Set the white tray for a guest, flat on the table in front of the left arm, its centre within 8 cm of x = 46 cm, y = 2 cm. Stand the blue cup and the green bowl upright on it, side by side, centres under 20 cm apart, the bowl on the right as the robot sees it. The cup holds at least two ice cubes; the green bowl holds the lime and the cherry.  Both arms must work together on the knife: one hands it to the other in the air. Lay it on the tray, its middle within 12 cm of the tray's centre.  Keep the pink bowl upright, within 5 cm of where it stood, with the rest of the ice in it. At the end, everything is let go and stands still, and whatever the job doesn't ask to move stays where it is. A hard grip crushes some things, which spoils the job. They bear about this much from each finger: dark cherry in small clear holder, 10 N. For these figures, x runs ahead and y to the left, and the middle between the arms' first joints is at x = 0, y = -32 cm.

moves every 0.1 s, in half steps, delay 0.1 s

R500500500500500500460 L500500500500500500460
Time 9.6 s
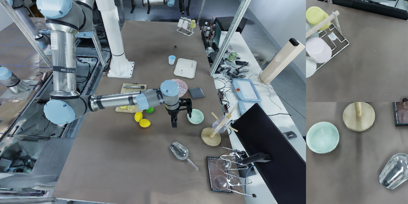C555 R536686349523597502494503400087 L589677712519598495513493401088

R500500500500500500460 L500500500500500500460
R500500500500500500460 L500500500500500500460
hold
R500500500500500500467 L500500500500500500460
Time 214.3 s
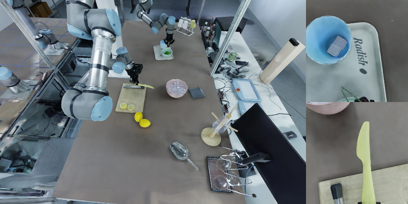C555 R467713451527596494476501403020 L547730622500600510600500501018

L496498470
L496498474
L496498476
L496500478
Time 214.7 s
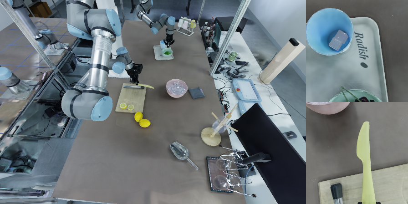C555 R467713451527596494476501403020 L546730619500600510600500501018

L497500480
L497500480
L497500482
L497500484
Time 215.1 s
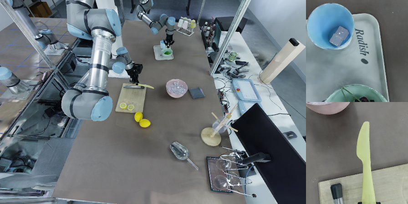C555 R467713451527596494476501403020 L546730617500600510600500500018

L497500484
L497500486
L499500486
L499500488
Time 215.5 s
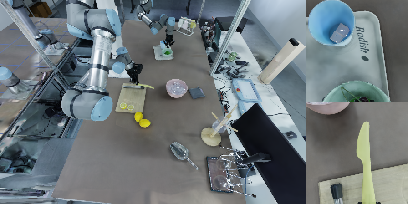C555 R467713451527596494476501403020 L546730615500600510600500500018

L499500488
L497502490
L497502490
L497502490
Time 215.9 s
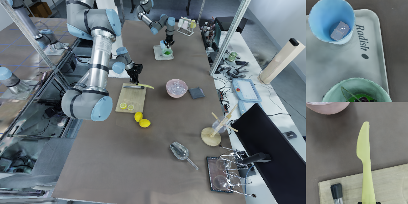C555 R467713451527596494476501403020 L546729614500600510600500500018

L497502490
L499502490
L499502490
L499502490
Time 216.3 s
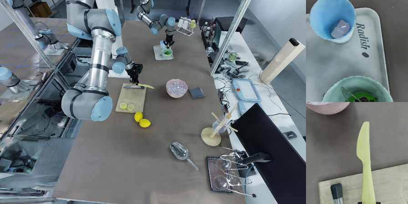C555 R467713451527596494476501403020 L545729613500600510600500500018

L499502492
L498502494
L498502496
L498502496
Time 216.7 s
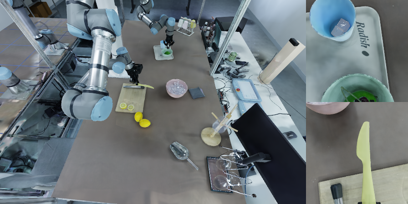C555 R467713451527596494476501403020 L545729613500600510600500500018

hold
hold
hold
hold
hold
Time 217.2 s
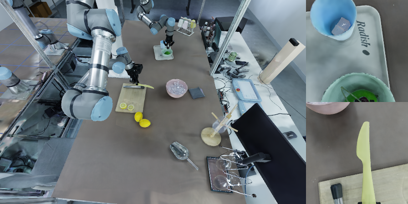C555 R467713451527596494476501403020 L545729612500600510600500500018

hold
L503510508492500499500
L503518514484500499500
L503528516482500499500
L505532518482500499500
L503536514486500499500
L503538510492500501500
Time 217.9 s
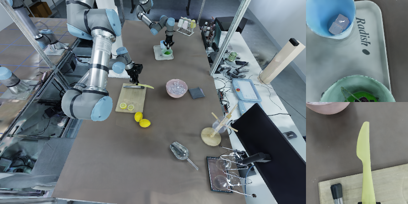C555 R467713451527596494476501403020 L545732613500600503600500500018

L502538506
L500540504
L498530502498500500513
L498520502498500500513
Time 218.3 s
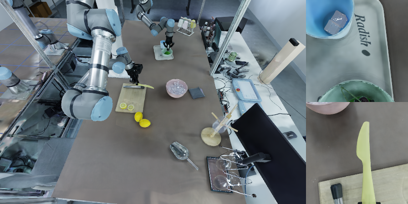C555 R467713451527596494476501403020 L546737614500600501600500500018

L498512502500500500513
L500506502500500500513
L500504502
hold
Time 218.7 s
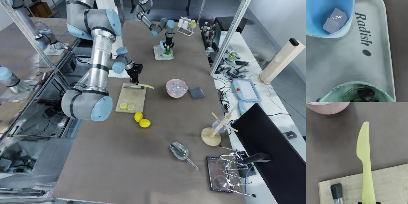C555 R467713451527596494476501403020 L546739614500600501600500500031

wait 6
L500460500
L500422500
L498384496
L497358492
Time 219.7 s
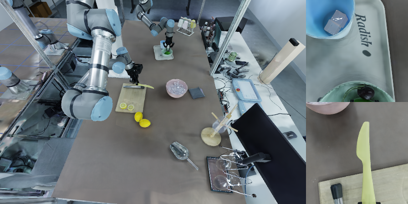C555 R467713451527596494476501403020 L546736614500600501600500500031

L490358469494510500515
L484366443486520503515
L484400445488520503515
L489432457490516503515
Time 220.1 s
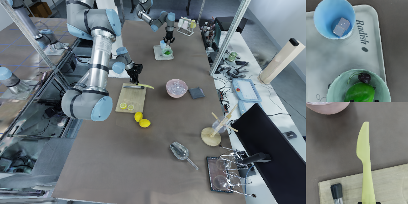C555 R467713451527596494476501403020 L545720611499600499600500497036

L494460472494510500500
L497478484496506500500
L499488492
L500492494
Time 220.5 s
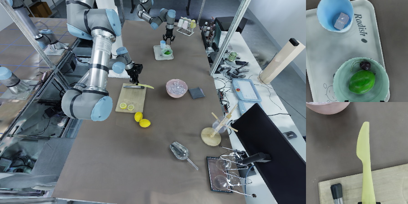C555 R467713451527596494476501403020 L543714608499600496600501492046

L502494496
L502496498
hold
hold
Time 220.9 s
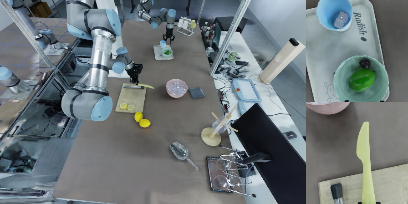C555 R467713451527596494476501403020 L543713607499600495600501491046

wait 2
R502502502
R505508508500496502490
R507516520500488504490
R514526531500480504490
R519534547500472506490
R529542562500462506490
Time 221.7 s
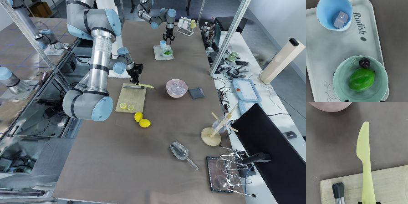C555 R468714453526596495480501402020 L544713607499600495600501491046

R536548578501454508490
R545550591501446508490
R556550606503440508490
R565548618502434506490
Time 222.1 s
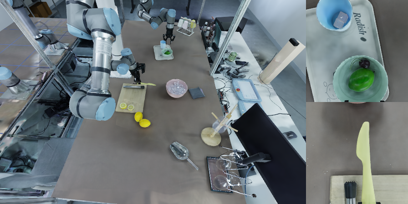C555 R472720462523597500498501400020 L544713607499600495600501491046

R576542629504430504490
R584536638504426502490
R595526646506422500490
R601516651506420498490
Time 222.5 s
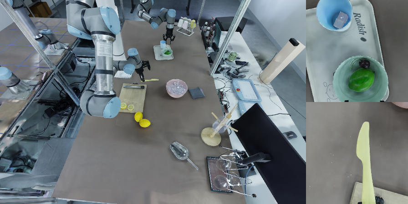C555 R480725477520598508526502403020 L544713607499600495600501491046

R607504653508420495490
R609492652507420491490
R611482648509422489490
R611472642509426487490
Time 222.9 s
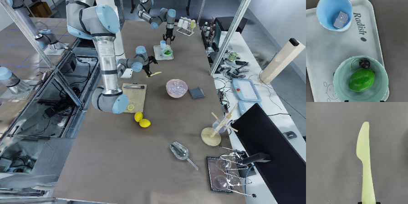C555 R492727495518597517556504417020 L544713607499600495600501491046

R606466633507430487490
R599462621507436487490
R590460608507442487490
R577460593505450488490
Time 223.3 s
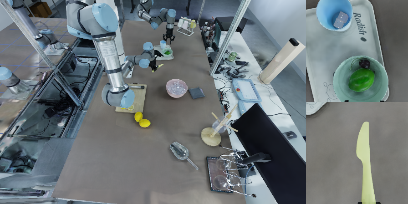C555 R505723511516596525578503438020 L544713607499600495600501491046

R564466574505460490490
R546472553503472492490
R531482534502482496490
R517488519502490498490
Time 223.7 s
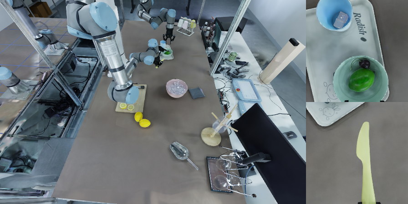C555 R512719520515594530588501452020 L544713607499600495600501491046

R511494509
R506496504
R504498502
hold
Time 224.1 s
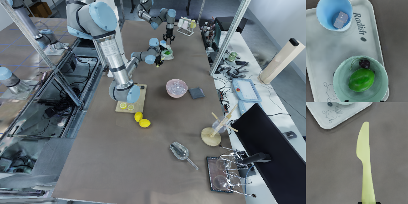C555 R514718522515594531589500455020 L544713607499600495600501491046

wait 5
L493500462496506500500
L474494370488522503500
L442484250476540506500
L445484267478538506500
L412468196472550506500
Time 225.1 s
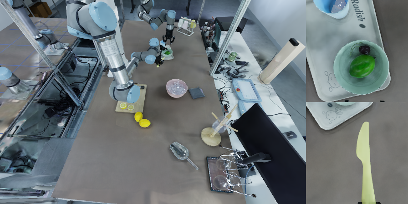C555 R514718522515594531590500455020 L541712594497600491599501484046

L427472269478538506500
L405460240474542506500
L426468309480532505500
L429468329482528503500
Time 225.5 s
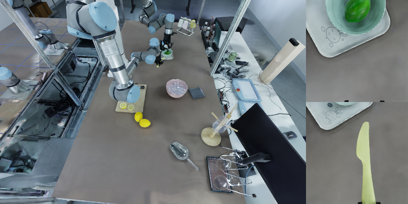C555 R514718522515594531590500455020 L532709563492598482594501466046

L450476385488520503500
L467484426492512503500
L481492459496506500500
L490496479
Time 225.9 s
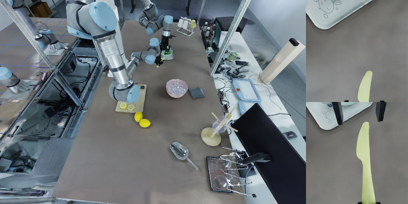C555 R514718522515594531589500455020 L525706547489597477591500458046

L495500488
L498500494
hold
hold
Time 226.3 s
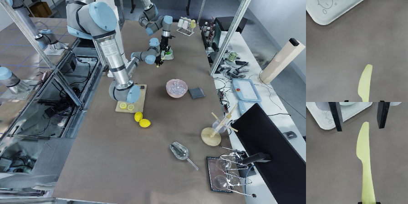C555 R514718522515594531589500455020 L524705545489597477590500457046

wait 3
L499532492
L492590478
L488618471
L488606475
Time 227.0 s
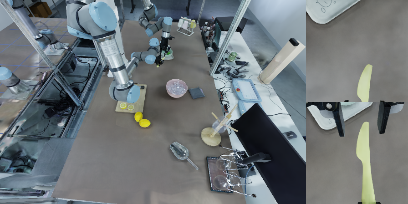C555 R514718522515594531590500455020 L524709544489597477590500457046

L491576483
L493544490
L496522496
L498510498
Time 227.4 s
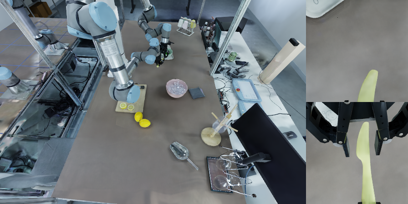C555 R514718522515594531590500455020 L523720541489597477590500457046

L500504500
hold
hold
hold
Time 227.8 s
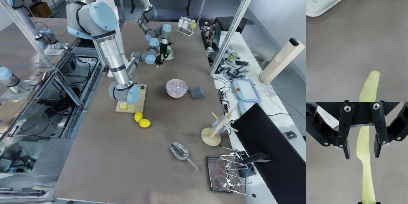C555 R514718522515594531590500455020 L522721541489597477590500457046

hold
hold
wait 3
L500498500500500500460
L500500500500500500460
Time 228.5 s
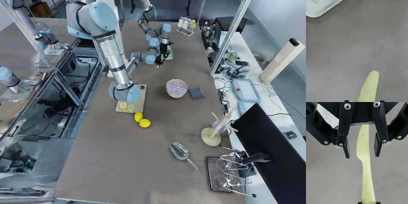C555 R514718522515594531590500455020 L523720541489597477590500457046

L500502500500500500460
hold
L500502500500500500465
L500502500500500500477
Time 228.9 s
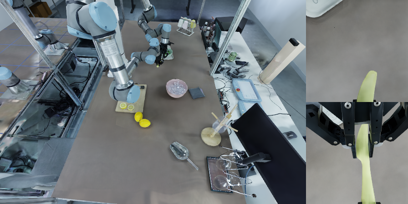C555 R514718522515594531590500455020 L523720541489597477590500457023

L500502500500500500477
L500502500500500500477
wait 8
R500500502500500500524
R500500502500500500524
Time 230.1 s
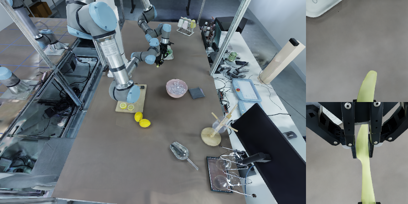C555 R514718522515594531590500455020 L523720541489597477590500457023

R500500500500500500524
R500500500500500500524
R500500500500500500519
R500500500500500500505
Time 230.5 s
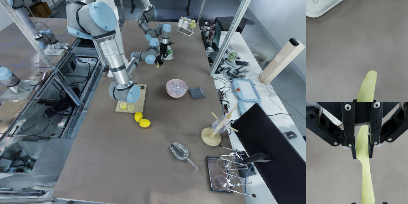C555 R514718522515594531590500455041 L523721541489597477590500457023

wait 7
R488470477
R477438456
R457412437
R442394424
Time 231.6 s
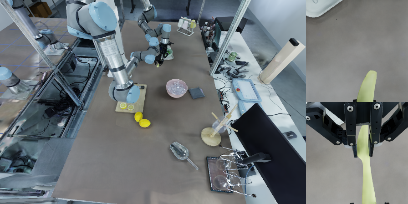C555 R513715520515594531590500455043 L523721541489597477590500457023

R422390423
R408392426
R397394429
R389398434
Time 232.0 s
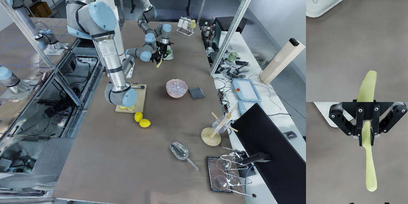C555 R505703512515594531590500455043 L523721541489597477590500457023

R385398434
R383398436
R410422450
R439448464
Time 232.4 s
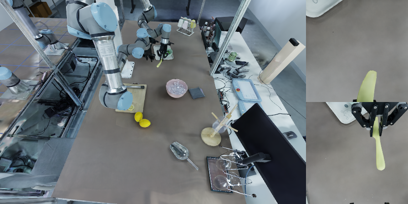C555 R491690504515594531590500455043 L523721541489597477590500457023

R464470479
R483486489
R492494495
R496496496
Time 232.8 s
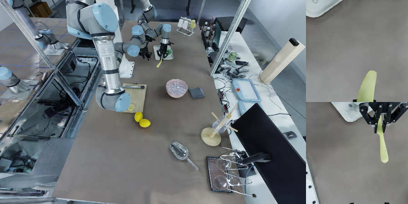C555 R486686501515594531590500455043 L523721541489597477590500457023

hold
hold
hold
hold
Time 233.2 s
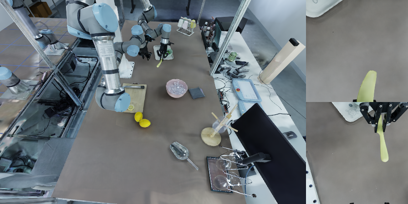C555 R485685501515594531590500455043 L523721541489597477590500457023

hold
L501504512
L503518544500492498490
L507538594500484496490
L507554652498472494490
L505564708497462492490
L498562755497454490490
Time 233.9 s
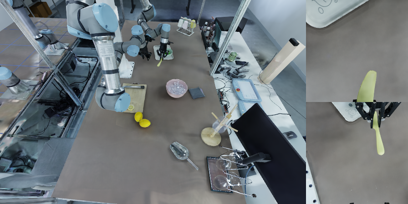C555 R485685501515594531590500455043 L523725551492597476593499463023

L497544707497462492490
L486530728495458490490
L477512738493456490490
L467494757491450489490
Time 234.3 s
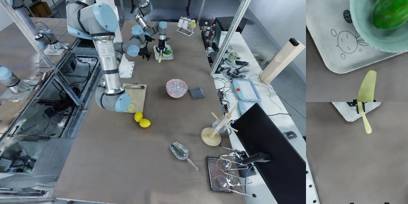C555 R485685501515594531590500455043 L523731578500597474598495479023

L471488703493460490490
L466474695493460490490
L463462675491464493490
L463458659491466493490
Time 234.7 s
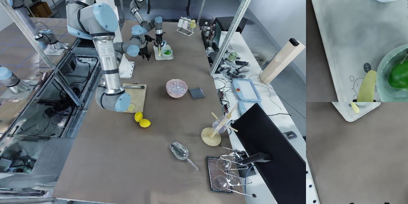C555 R485685501515594531590500455043 L519730605509596472599490497023

L469462627494472494490
L478470584496482496490
L486480549498490498490
L494490525
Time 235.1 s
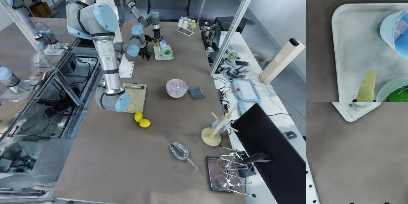C555 R485685501515594531590500455043 L516726622514595471599488509023

L497494512
L498498504
hold
hold
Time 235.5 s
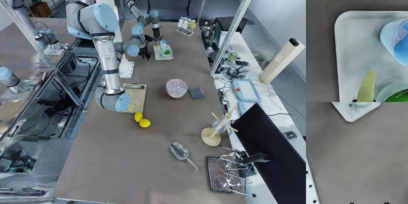C555 R485685501515594531590500455043 L515725624515595471599488511023

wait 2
L500512500
L500524500
L500536502
L500544502
L500546502
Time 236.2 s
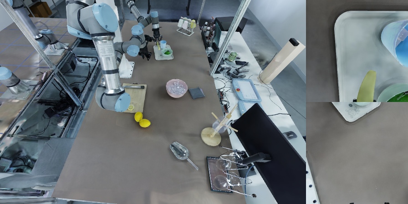C555 R485685501515594531590500455043 L515727624515594471599488511023

L498548502
L498550502
L498550502
L500550502
